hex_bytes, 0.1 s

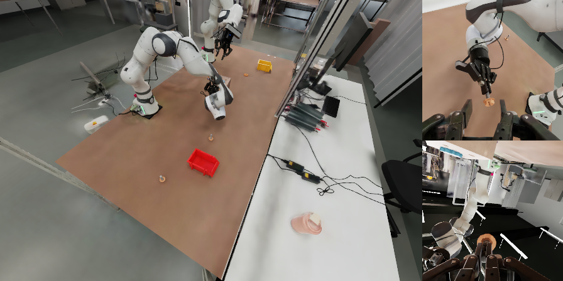R 35 620 1031, -19 -20 96, -94 30 -13, 9. L 92 486 1121, -34 64 -69, -87 -49 -3, 44. Camera 882, 5 80 59, 100 -6 0

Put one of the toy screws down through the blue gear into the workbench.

7C37CB8378A776C854FFE8008008008008008007FC
